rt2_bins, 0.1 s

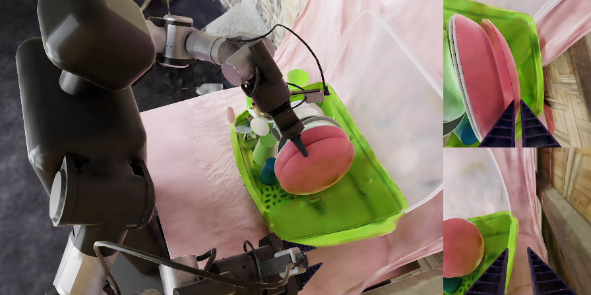R 327 -415 298, 96 -4 -29, -9 -99 -15, 31. L 453 -169 241, 35 -67 -65, -28 -74 61, 10. Camera 88 -497 1026, 19 47 -86, 93 -38 0

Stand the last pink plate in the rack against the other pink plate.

0 128 128 128 128 128 128 180 128 133 129 136 129 133 233
